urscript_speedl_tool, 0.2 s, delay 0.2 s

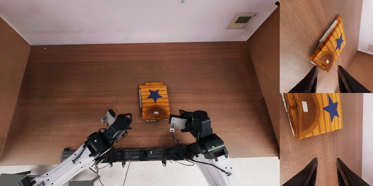R 216 756 173, -23 71 67, 9 -67 74, 31. L -51 768 158, 40 66 63, 31 -75 59, 32. Camera 901, 1 93 36, 100 -1 0

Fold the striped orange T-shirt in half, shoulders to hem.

speedl(in_tool([-0.122, 0.062, 0.020, -0.04, -0.37, 0.12]), a=5) # right
rq_move(168) # right
speedl(in_tool([0.154, -0.022, -0.052, 0.04, 0.33, -0.02]), a=5) # left
rq_move(167) # left
